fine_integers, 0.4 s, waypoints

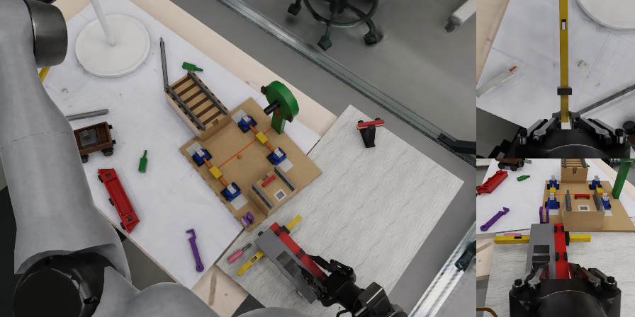R 294 13 53, 11 76 -64, 99 -15 0, 30. L 172 790 70, -4 -5 -100, 44 -90 3, 12. Camera 91 35 1016, 29 24 -93, 64 -77 0
29434,1299,5327,-18406,-15893,-8653,2954,17238,79013,7005,30176,6956,-758,1193

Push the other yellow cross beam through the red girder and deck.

29429,1302,5325,-18408,-15891,-8655,1904,21598,67898,12125,29582,516,-1571,0
